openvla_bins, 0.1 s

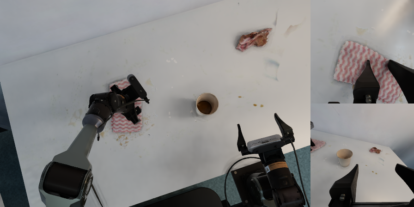R 298 58 866, -14 -80 58, 93 -30 -19, 100. L -72 4 1020, 32 3 95, 55 80 -22, 45. Camera 1010, 0 -25 -97

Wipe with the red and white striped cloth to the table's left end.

129 122 122 118 122 136 255 121 130 128 127 126 127 113
